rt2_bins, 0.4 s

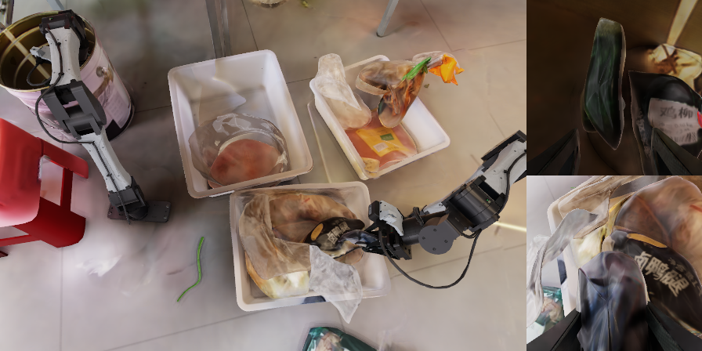R -108 -224 255, -10 72 -69, 93 -17 -31, 43. L 343 684 200, -15 54 -83, 98 -5 -21, 54. Camera -282 28 1020, 39 2 -92, 6 -100 1

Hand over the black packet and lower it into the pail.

0 157 117 147 128 128 128 255 136 118 169 140 102 108 114
